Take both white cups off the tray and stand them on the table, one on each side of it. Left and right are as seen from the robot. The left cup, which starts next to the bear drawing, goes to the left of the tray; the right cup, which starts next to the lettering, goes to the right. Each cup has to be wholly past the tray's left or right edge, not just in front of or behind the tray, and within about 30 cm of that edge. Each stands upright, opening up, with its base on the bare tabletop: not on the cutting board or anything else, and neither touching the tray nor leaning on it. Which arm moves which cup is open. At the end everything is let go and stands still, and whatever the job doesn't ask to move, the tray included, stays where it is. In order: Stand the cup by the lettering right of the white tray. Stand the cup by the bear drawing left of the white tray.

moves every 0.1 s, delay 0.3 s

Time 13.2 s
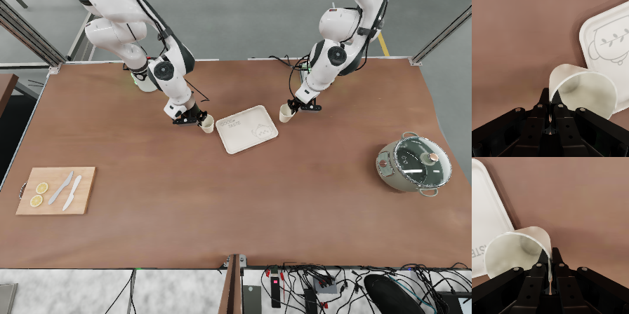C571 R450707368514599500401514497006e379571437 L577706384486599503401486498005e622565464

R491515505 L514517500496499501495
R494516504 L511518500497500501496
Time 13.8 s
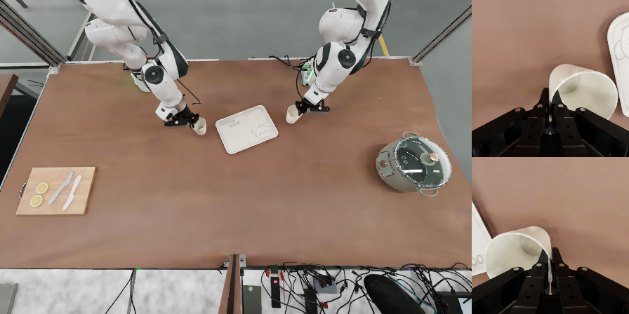C571 R442713368514599499401514497006e378571437 L585711385485599502401485498005e623565463

R497512500 L504514499
R497511500 L503513499
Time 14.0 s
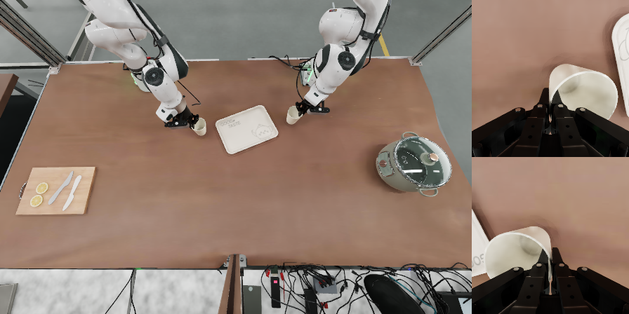C571 R442715368514599499401514497006e378571435 L585713385485599502401485498005e622564460

R497509501 L503510499
R497506501 L503507499
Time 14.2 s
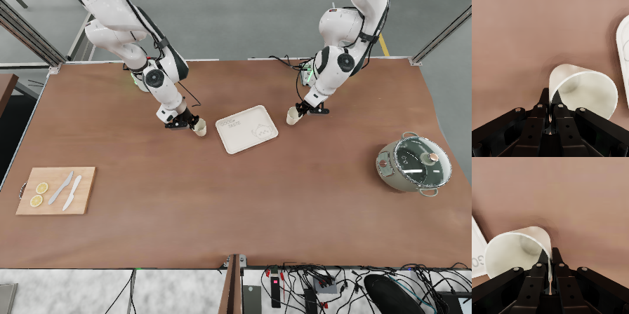C571 R442716368514599500401514497006e379572434 L586715385485599502401485498005e622564458

R498504501 L502505499
R498502500 L502503498
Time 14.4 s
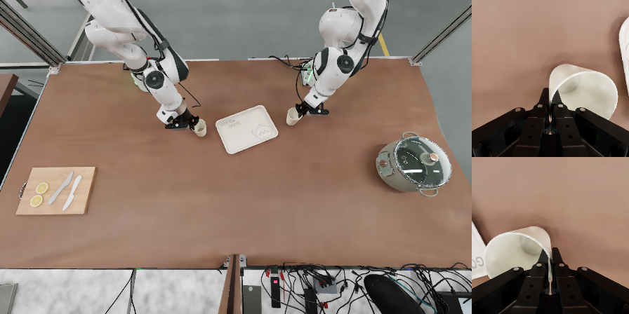C571 R441718368515599500401515497006e379572433 L586716385485599502401485498005e621564456

R498502500 L501502498
R498502500 L502503499
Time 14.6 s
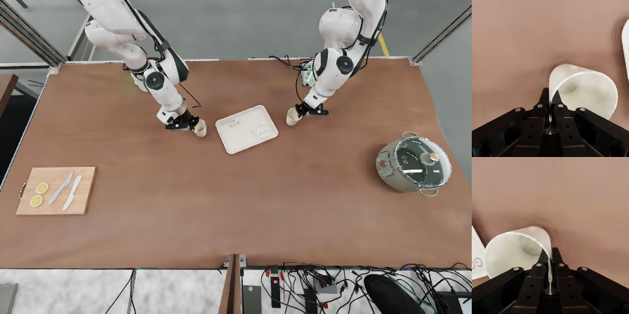C571 R441718368515599500401515497006e379572432 L586717386485599503401485498005e621565456

R498502501 L502503501
R499501501 L502502501
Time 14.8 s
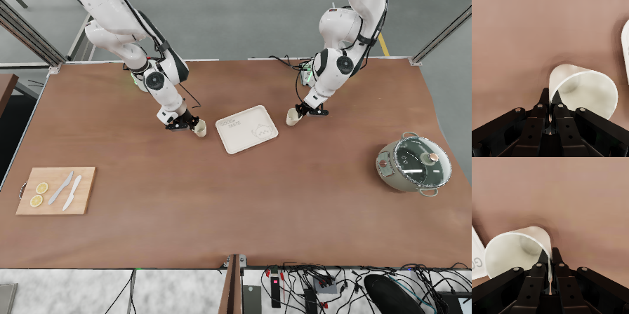C571 R441718368515599500401515497006e379572432 L586717385485599502401485498005e621565455

L502501501
hold
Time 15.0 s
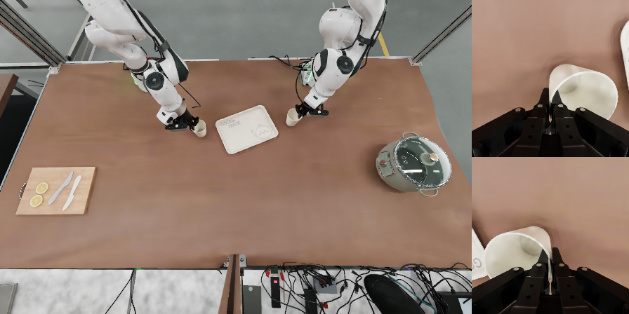C571 R441719368515599500401515497006e379572432 L586717385484599501401484498005e621565455

hold
hold
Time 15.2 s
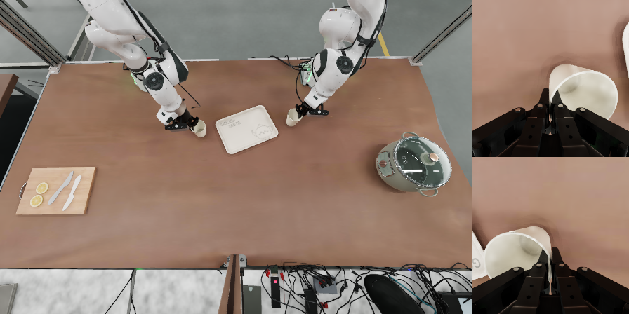C571 R441719368515599500401515497006e379572432 L586717385485599501401485498005e621565455

hold
hold
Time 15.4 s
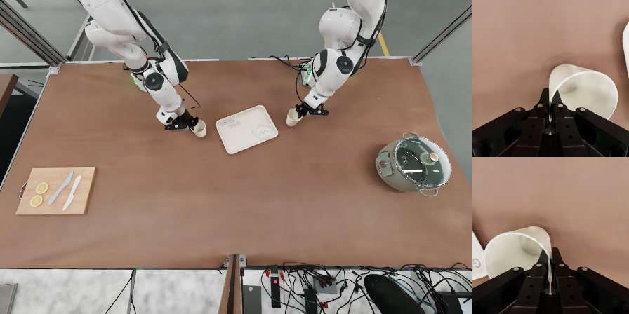C571 R441719368515599500401515498006e379572432 L586717385485599501401485498005e621565455

hold
hold
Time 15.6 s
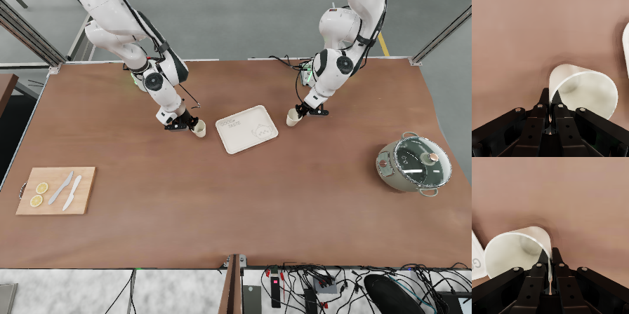C571 R441719368515599500401515498006e379572432 L586717385485599501401485498005e621565455

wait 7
R501499501500500500539 L501499501500500500540
R501499501500500500539 L501499501500500500540
R500499501500500500538 L501498501500500500540
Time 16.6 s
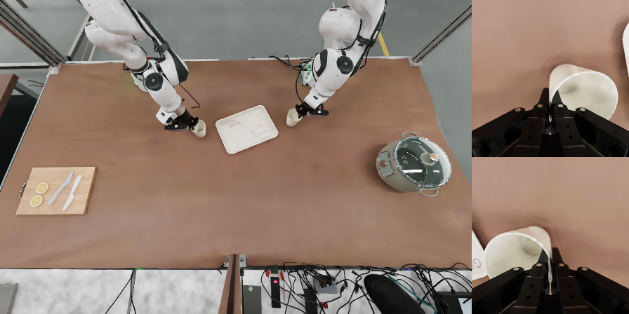C571 R441719368515599500401515498006e379572432 L586717385485599501401485498005e621565455

R499498499500501500524 L499497499500500500529
R497485498500501500511 L499483498500500500516
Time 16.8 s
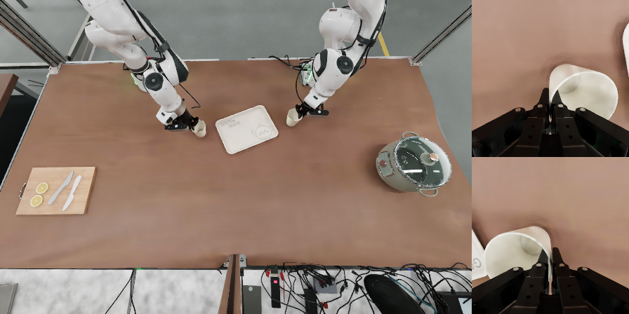C571 R441719368515599500401515498020e379572432 L587718385485599501401485498017e621565454

R495472498 L501469497
R489453498 L506451497
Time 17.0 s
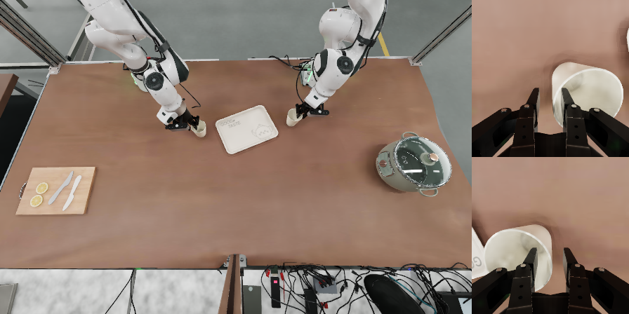C571 R441719368515599500401515498044e379572432 L587718386485599501401485498041e621565455

R482438499 L512435497
R475429499 L519425497
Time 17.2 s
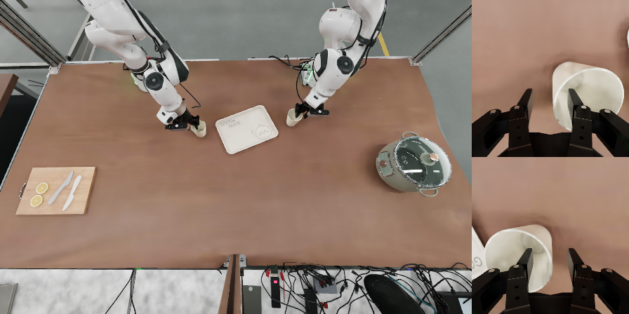C571 R441718368516599500401516499044e379572434 L587717386485599502401485499045e621565457

R469426498 L526422498497497499500
R473446499 L522442499497497499500
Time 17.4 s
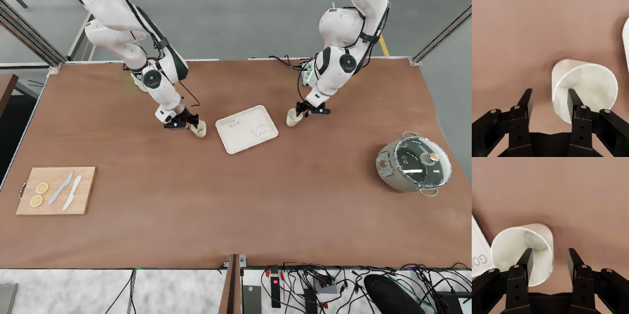C571 R441712368516599501401516499044e377570439 L588711386484599503401484500045e624565464

R480467500 L515462500498497498500
R487486502 L509482501499498497500
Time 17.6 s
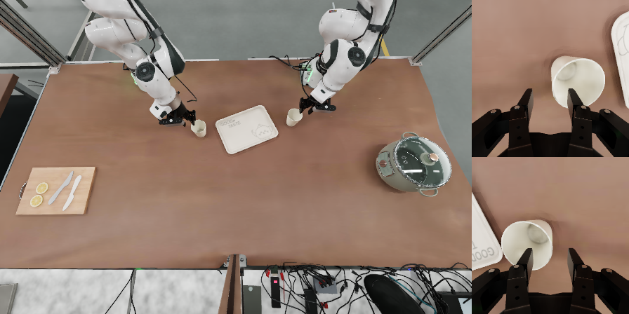C571 R438702368516599501401516498044e374568447 L591701385483598503401483500045e627567476

R490498502 L507493502501498496500
R492500501 L506496501501498496500e494502505
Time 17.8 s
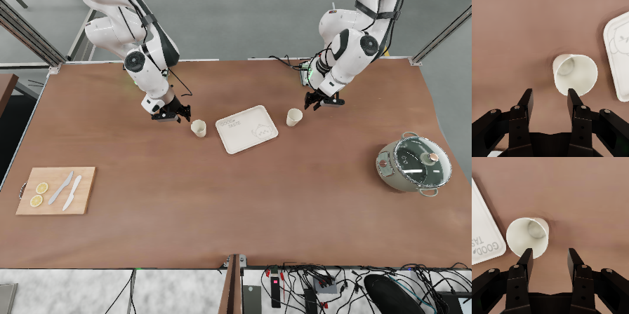C571 R435694367516599499401516498044e372567454 L593694385481598500402481500045e629569485

R493499499 L505496500501498496500
R496497498 L504495499501498497500
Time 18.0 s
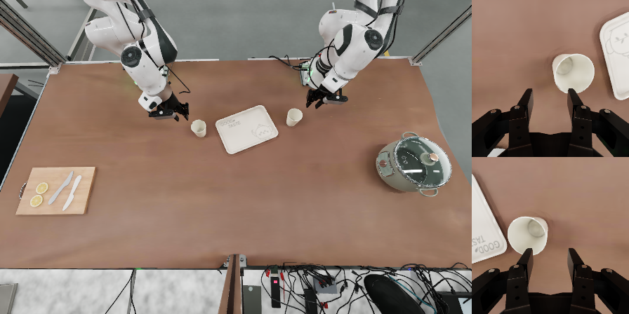C571 R435694368516599499401516498044e371567456 L593693385482598500402482500045e629570488

R498497499 L502494498
R500496499 L500494498
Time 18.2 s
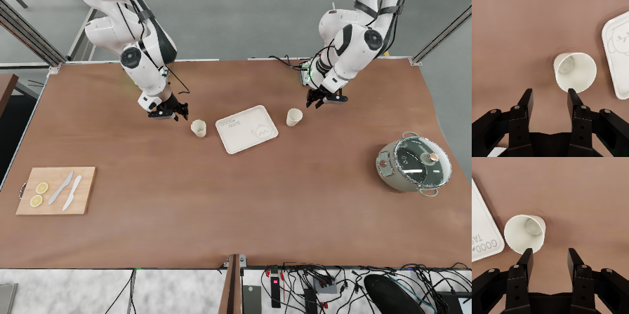C571 R433694368515599500401515498044e371567456 L594693386483598501402483499045e629570488

R501496499 L499495498
R501496499 L499497499
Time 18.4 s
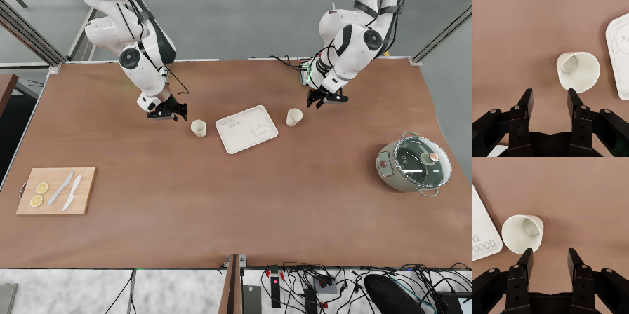C571 R433694368515599500401515499044e371567455 L595693386484599501401484498045e628570488

R501497499
hold
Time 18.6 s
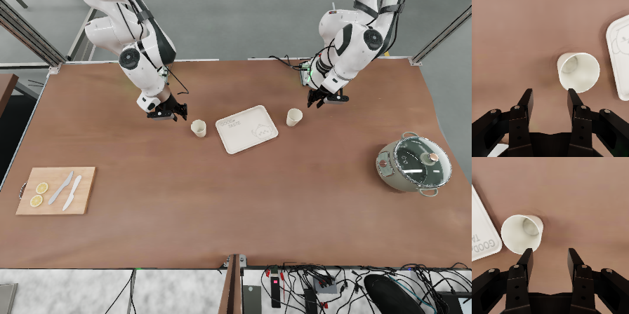C571 R433694368515599500401515499044e371567456 L594692385485599501401485498045e628570488

hold
hold
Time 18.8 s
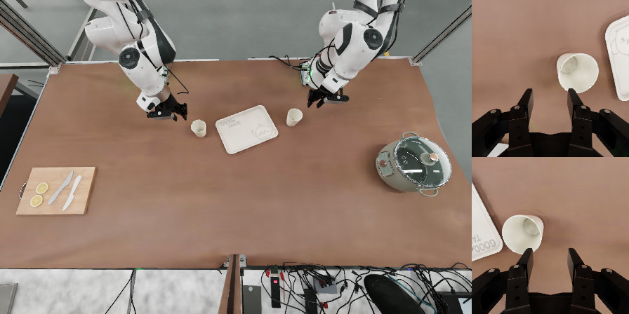C571 R433693368515599500401515498044e371567456 L594692385485599501401485498045e627570488

hold
hold
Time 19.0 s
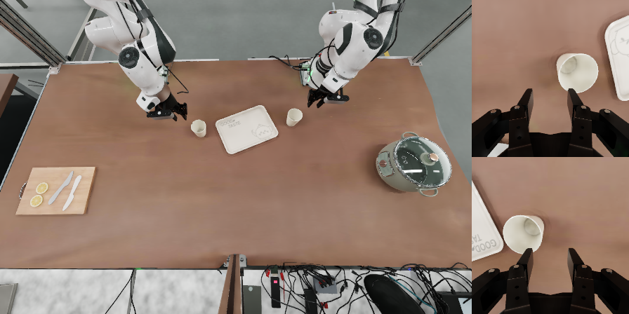C571 R433693368515599500401515498044e371567456 L594692385485599501401485498045e627570489

hold
hold
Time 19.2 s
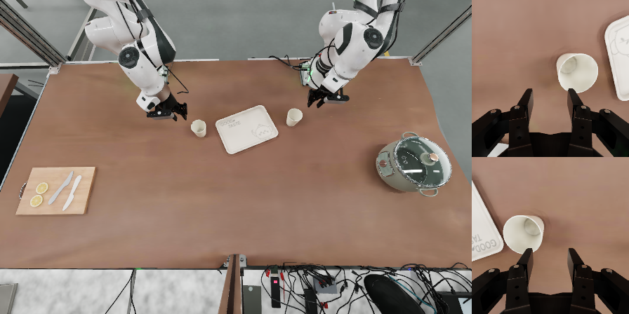C571 R433693368515599500401515498044e371567456 L594692385485599501401485498045e627571489

hold
hold
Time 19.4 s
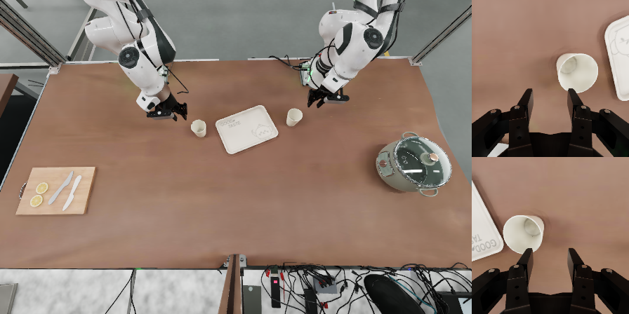C571 R433693368515599500401515498044e371567456 L594692385485599501401485498045e627571489

hold
hold
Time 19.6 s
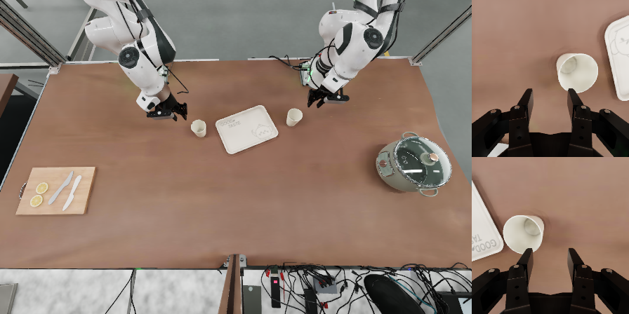C571 R433693368515599500401515498044e371567456 L594692385485599501401485498045e627571489

hold
hold
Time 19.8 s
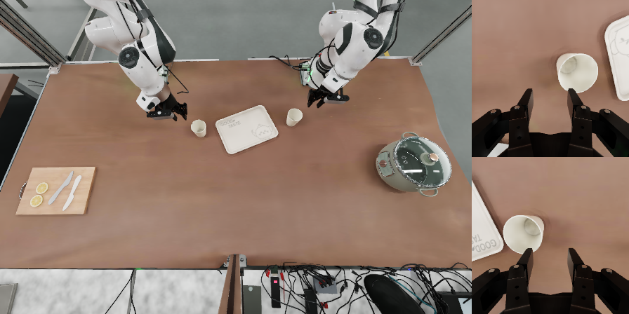C571 R433693368515599500401515498044e371567456 L594692385485599501401485498045e627571489

hold
hold
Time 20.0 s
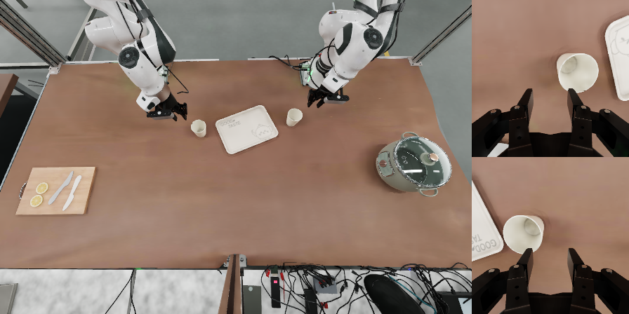C571 R433693368515599500401515498044e371567456 L594692385485599501401485498045e627571489

done
